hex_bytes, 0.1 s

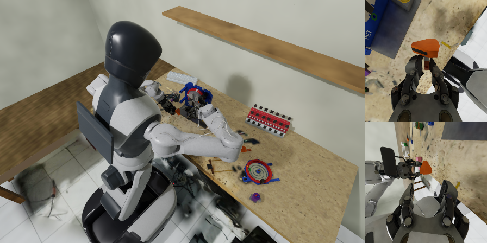R 28 937 853, -57 57 59, 55 80 -25, 68. L -67 1009 912, 57 80 -18, -15 -12 -98, 12. Camera 1164, 0 77 63, 100 0 0

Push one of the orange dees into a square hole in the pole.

7FF80480280080080072483F7E68117E38028E4FFF
